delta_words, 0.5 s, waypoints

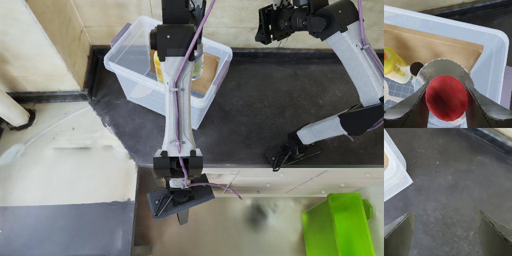R 245 564 612, -39 64 66, 86 0 51, 56. L 11 489 542, 22 47 85, 97 -4 -23, 29. Camera 895, 2 90 44, 100 -2 0

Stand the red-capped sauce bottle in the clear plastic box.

R right 2 up 7 near 2 tipaway 1 tipleft 1 open 1 L right 28 down 88 away 32 tipnear 5 cw 7 tipleft 1 close 29
